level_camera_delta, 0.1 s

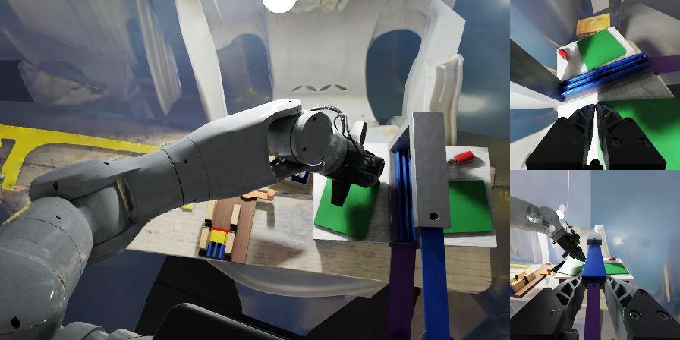R 265 790 -26, 4 19 98, 100 0 -4, 26. L 220 900 260, 65 76 -4, -31 21 -93, 0. Camera 992, 0 96 29, 100 0 0

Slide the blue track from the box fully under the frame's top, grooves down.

R499496502500500501474 L496504475500501501500
